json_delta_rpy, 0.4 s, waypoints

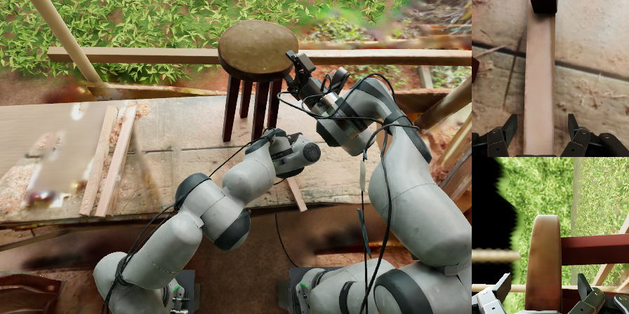R 643 -143 538, 85 52 0, 0 0 -100, 89. L 541 -216 14, 33 9 -94, 27 -96 0, 70. Camera 27 31 1206, 41 -2 -91, -2 -100 1

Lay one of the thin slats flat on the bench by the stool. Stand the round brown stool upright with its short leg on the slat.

{"right": {"position": {"x": 1.8, "y": 1.0, "z": -3.7}, "rotation": {"roll": 0.3, "pitch": 0.8, "yaw": -0.2}}, "left": {"position": {"x": -2.1, "y": 2.9, "z": 2.9}, "rotation": {"roll": 0.0, "pitch": 0.0, "yaw": 0.3}, "grip": 0.78}}
